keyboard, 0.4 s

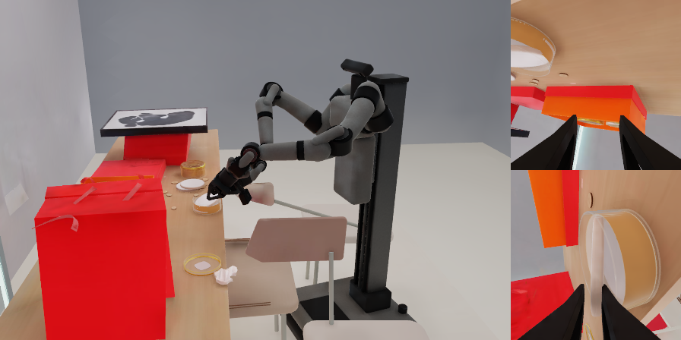R -141 744 1786, -86 36 -37, 33 93 13, 14. L -152 672 1591, -58 74 33, -33 16 -93, 35. Camera 804, 0 34 94, 100 0 0

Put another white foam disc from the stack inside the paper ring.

R> d3 r2 w1 z2
